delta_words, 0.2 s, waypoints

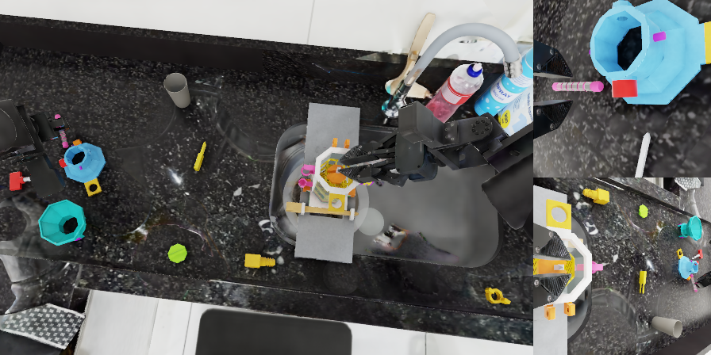R 154 712 252, -70 71 8, 12 1 99, 15. L -496 850 397, -19 87 46, -92 0 -38, 26. Camera 884, 0 95 31, 100 0 0

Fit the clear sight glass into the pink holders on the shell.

R right 7 up 7 tipaway 0 open 1 L right 2 down 5 away 4 tipaway 0 close 1
